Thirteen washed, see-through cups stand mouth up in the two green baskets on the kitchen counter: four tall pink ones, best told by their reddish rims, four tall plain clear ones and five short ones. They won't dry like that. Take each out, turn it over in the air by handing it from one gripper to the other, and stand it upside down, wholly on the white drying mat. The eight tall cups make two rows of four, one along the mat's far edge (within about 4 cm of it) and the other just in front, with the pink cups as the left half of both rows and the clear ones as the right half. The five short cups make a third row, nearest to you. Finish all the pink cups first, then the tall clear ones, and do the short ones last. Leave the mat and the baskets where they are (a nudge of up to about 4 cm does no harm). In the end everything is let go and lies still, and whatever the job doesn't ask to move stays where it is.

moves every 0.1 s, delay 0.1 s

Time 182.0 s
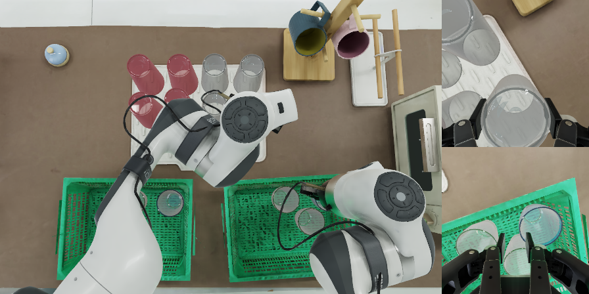C584 R571692242503600496596496473031e601584137 L532692297517595525586498448069e445619187

R508511499502498496500 L493494521504497500490
R507510500502498496500 L493493521504497500490
R507510500502498497500 L493493522505497500490
R506510500502498497500 L494492521505498500490
R506509500502498497500 L495491519505498500490
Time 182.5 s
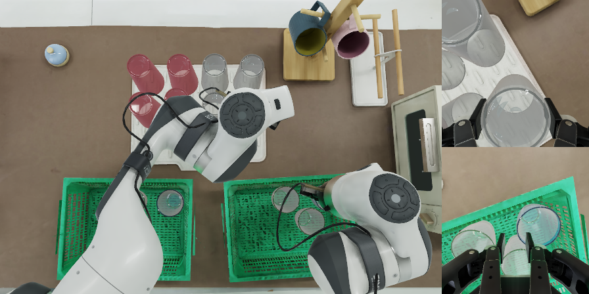C584 R572693241505600496596494473031e601584137 L530694299517595525586498449069e445620189

R506509501502498497500 L496490518505498500490
R506508501502498497500 L497489517505498500490
R506508501502498497500 L497489517505498500490
R506508501502498497500 L497489517505498500490
R505508501502498497500 L497489516504498500490
R505508501501498498500 L497490516504498500490
R505508501501498498500 L497491514504498500490
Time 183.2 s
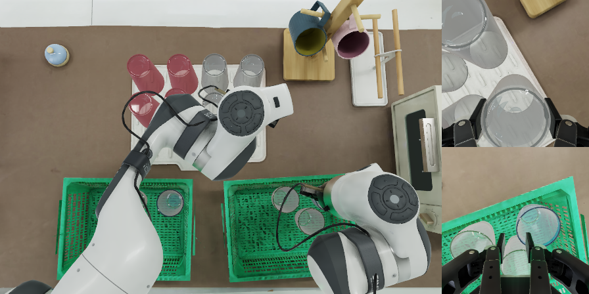C584 R572694241505600496596494473031e601584137 L530694301516595526586499449069e445621189

R505508501501498498500 L498493511503498500490
R505508500501498498500 L498494509503499500490
R505508500501498498500 L498494509503499500490
R505508500501498498500 L498493509503499500490
R505508500501498498500 L498493509503499500490
R505508500501498498500 L498493509503499500490
R504507501501498498500 L498493509503499500490
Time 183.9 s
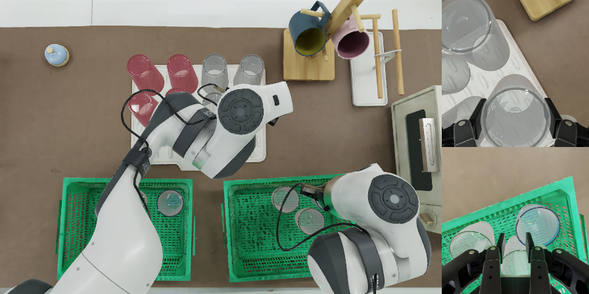C584 R572694241505600496596494473031e601584137 L529694302516595526586499450069e445621190

R503505501501498498500 L498493509503499500490
R501502501 L499494507
L501497505
L502499502
R501500502 L503500501
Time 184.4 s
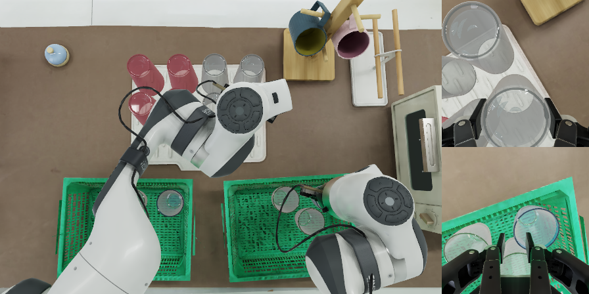C584 R573696241507600497596492474031e600584137 L528692304516595529586501449069e445621190

R501500502 L503500500
L502500501
L502500501
L502500501
L502500501
L502500500
L502500500
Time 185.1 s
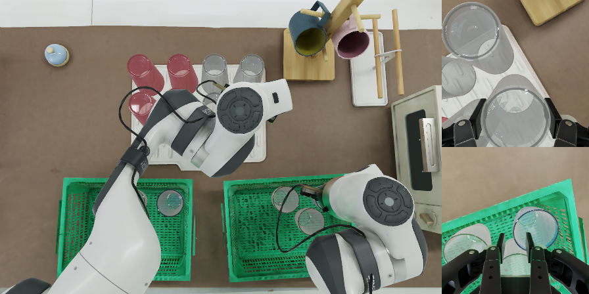C584 R573695241508600497596492474031e600584137 L528692304516595529586501449069e445621190

hold
hold
hold
hold
hold
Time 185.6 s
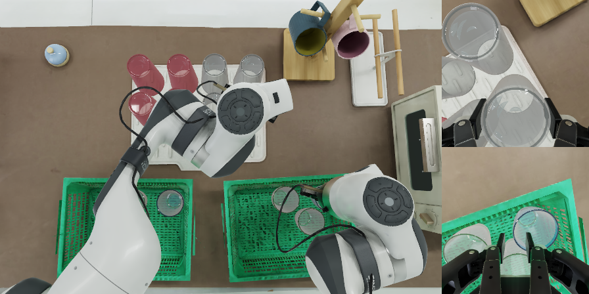C584 R573695241508600497596492474031e600584137 L529692304516594529587501450069e444621190

hold
hold
R501511500 L498501498
R501521500 L496502497
R502530499 L496504497
R503534498 L496506496
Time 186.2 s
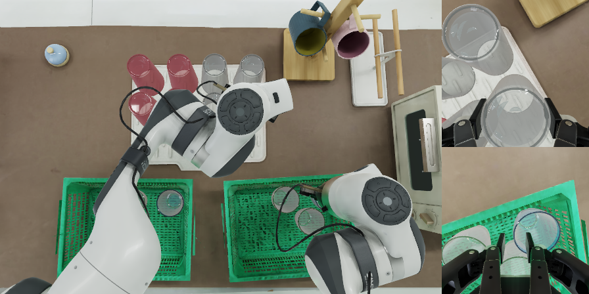C584 R573698242507600498596492474031e600584138 L529692304516594529587500450069e444621190

R502528498 L496508496
R502521498 L496509496
R501510498500500500468 L497508496
R500503499500501500468 L497507496
R500499499501501500470 L497504496499500500514
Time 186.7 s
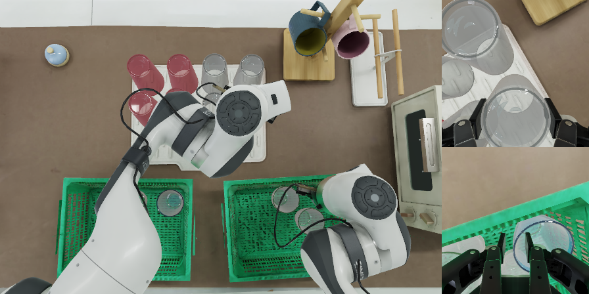C584 R574707242507600497597492475021e599584143 L529694304516594529587500450069e444621190

R500498499501501500487 L497501496499500500512
R501497498501501500493 L497500496500500500512
R501497498500501500493 L497499496500500500507
R501491498500501500493 L496495495
R501486498 L496492495
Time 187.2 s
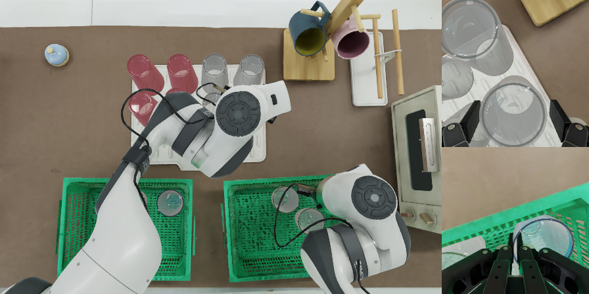C584 R574707242507600497597493475007e599584143 L529695304517594530587500450081e444621190

R500469498 L495480494
R501453498 L495468494
R501440497 L494459493498499500500
R501433495 L492455491497499500500
R499432494500500503493 L489455489494499495507
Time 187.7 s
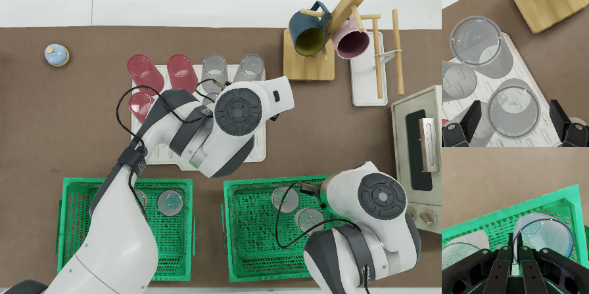C584 R574697243508600497596491475007e600584139 L529686305518593531587500451081e443620190

R497434494500500505493 L487456487492499490507
R489436496500499513493 L481458482489498483507
R481437498500498520493 L476459476486498479500
R469438502501497526493 L470461469486499476500
R459438505501496529493 L466462465487500475500
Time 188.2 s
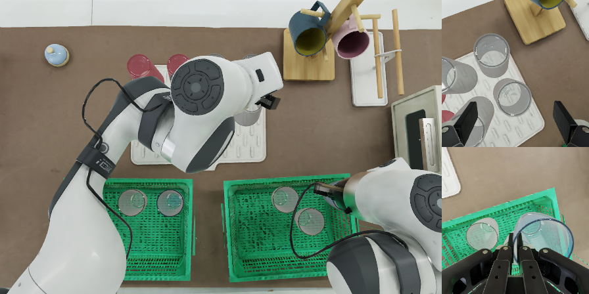C584 R573676245499600500597501477007e601585131 L525669305533591525588481456088e436613188

R454444506500495527493 L467468464489500477500
R453450506500495525493 L469474463490500480500
R453456506499496523493 L473479464491500481500
R464469503499497517493 L483488470494500487500
R463472505498496517493 L483489473494500487500
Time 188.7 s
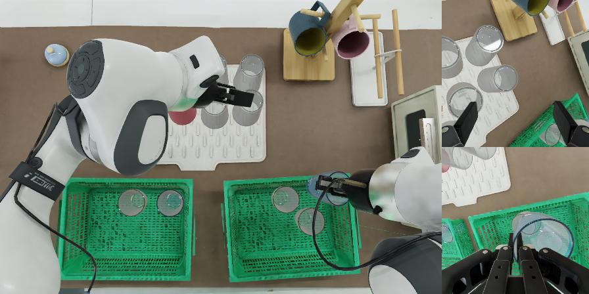C584 R560659249471596503594529481007e604585130 L515657298556581516579452462088e423601182

R459471508498495519493 L483488473494500485500
R457469510498495521493 L481486474494500483500
R454468512498495523493 L475486473493499481500
R451468513499495524493 L473486471492499480500
R455471512499495522493 L475488470493499482500
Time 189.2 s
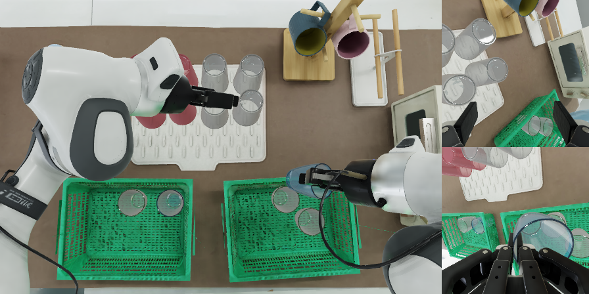C584 R548651253452588503586548485007e605584134 L509652294570570512570435469088e416596177

R453474513500495523493 L474489468493499481500
R450475515500495524493 L474489467492499479500
R455478514500495522493 L478490468493500481500
R454480516500495522493 L475491469493499481500
R451480518501495524493 L475490470493499479500
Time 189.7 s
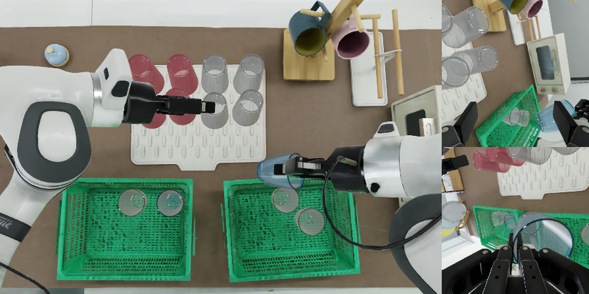C584 R534645257432573500573568490007e604584141 L500650289584554508554419478088e411592171

R456481516501496521493 L478490472495499481500
R454484517501496522493 L476491473495498480500
R451484518501496524493 L474490473495497478500
R457484515501496521493 L478489475496498481500
R455486517502496523493 L476489475496497480500
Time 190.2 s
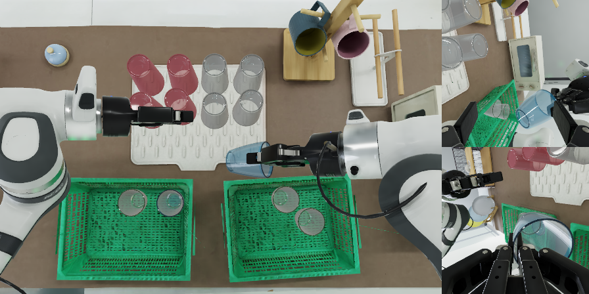C584 R520643262416554497554584494007e602585150 L492650283593535506536407488088e407590168

R454484517502496524493 L476486476496497480500
R460484514501496521493 L480486479497497482500
R464484512501495520493 L481486481498497483500
R467482510501495520493 L484485483499497485500
R469480509501496519493 L486484484499497486500
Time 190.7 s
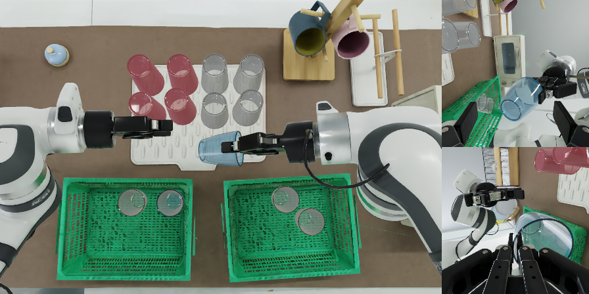C584 R507644268406535496535594498007e599587160 L485651278598519505519402497088e404589166

R475481507500496516493 L488484486500497488500
R477481506500497514493 L489484488501496489500
R478480505501497513493 L490484489502496489500
R479480504501497513493 L490484489502497490500
R479481503501497513493 L490484489502497490500
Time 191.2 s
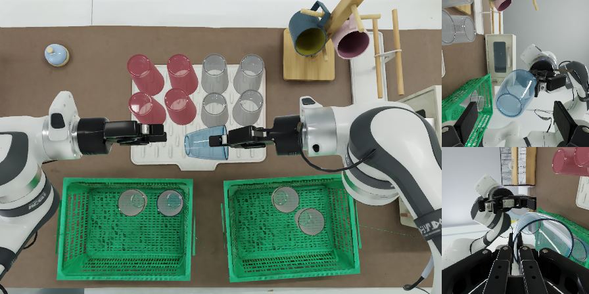C584 R502644270403522494522598499007e597589167 L482651275599511506511401501088e403589165

R482481502500497511493 L491484491502497491500
R482482502500497511493 L491484492502497491500
R482481503500497511493 L491484492503497491500
R483481502501498511493 L492483492503496492500
R485482502501498509493 L493484493503496493500
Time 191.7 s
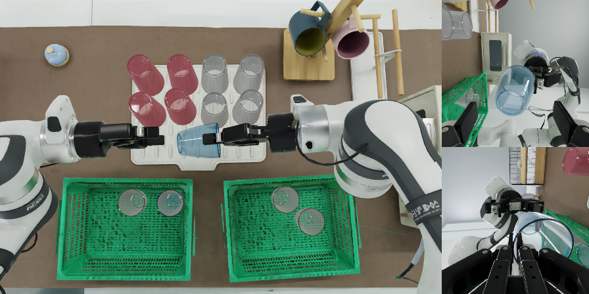C584 R499644271401515492515599500007e596590170 L480651274600507506506400503088e403589165

R487482501500498508493 L494484493503497493500
R489481500500498507493 L495483494504497494500
R490480500500498507493 L495483494504497494500
R490480499500498506493 L495484495504497494500
R490481499500499506493 L495484495504497494500
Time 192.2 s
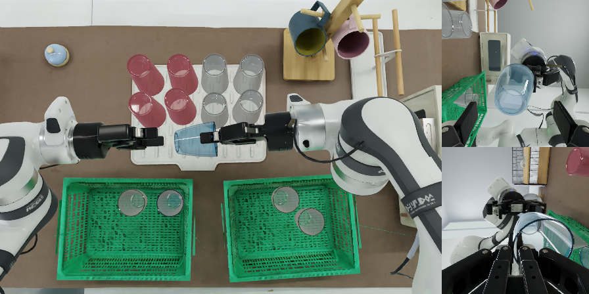C584 R498644272401513492513599500007e595591171 L480651274600506506506400504088e403589165

R490482499500499506493 L495484495504497494500
R490482499500499506493 L495484495504497494500
R490482499500499506493 L495484495504497494500
R490482499500499506493 L496487495503497495500
R490482499500499506493 L497491495502498497500
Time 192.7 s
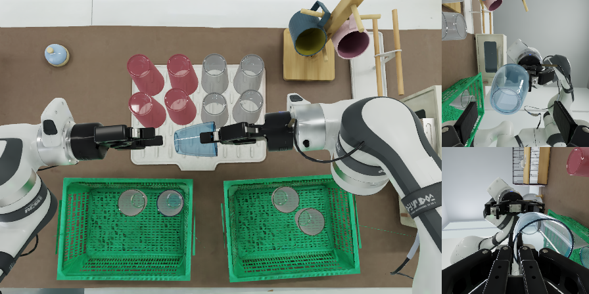C584 R497643272401512492512599500007e595591171 L479648274600502508502400501088e403588164

R492485499500498505493 L500495496
R495491500500499503493 L501497498
R498496501 L502499500
R500498501 L502499501
L502499501
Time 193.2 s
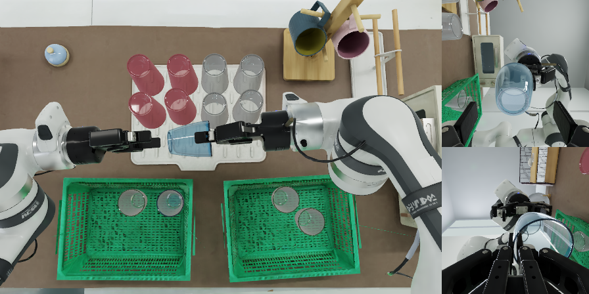C584 R495639271401508491508600501007e595591172 L478647272600501509501400500088e402588162

L502499501
L502499501
L502499501
L502500501
hold
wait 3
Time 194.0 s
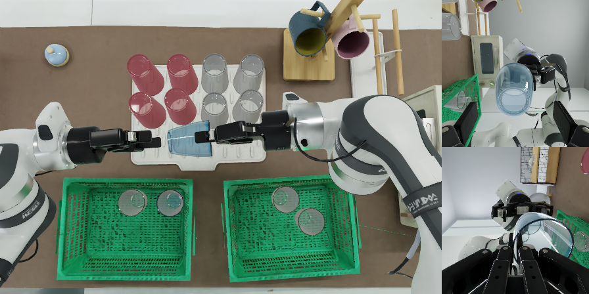C584 R495639272401508491508600500007e595591172 L479646272600500509500400500088e402588162

hold
L511501503
L522501505500499501500
L530502506
L535504508
